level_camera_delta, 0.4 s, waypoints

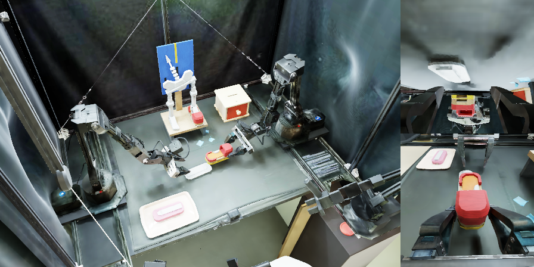R 115 1089 910, -84 35 -41, -44 0 90, 50. L -70 1109 842, 74 61 27, -36 2 93, 62. Camera 1153, 0 73 68, 100 0 0

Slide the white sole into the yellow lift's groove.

R509514498500498497480 L520499488500489501501
